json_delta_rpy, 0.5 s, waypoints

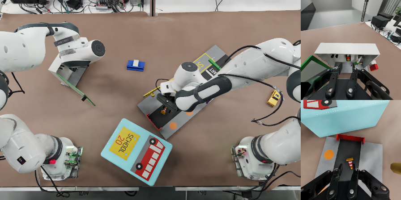R 228 -72 49, -24 19 -95, 64 77 0, 37. L 471 469 162, 25 66 -71, 93 -36 0, 35. Camera -80 21 1045, 34 1 -94, 0 -100 -1

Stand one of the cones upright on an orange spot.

{"right": {"position": {"x": -0.2, "y": 13.1, "z": -21.5}, "rotation": {"roll": 0.5, "pitch": -0.1, "yaw": -0.6}}, "left": {"position": {"x": 0.2, "y": -0.4, "z": -0.1}, "rotation": {"roll": -0.1, "pitch": 0.0, "yaw": -0.1}}}
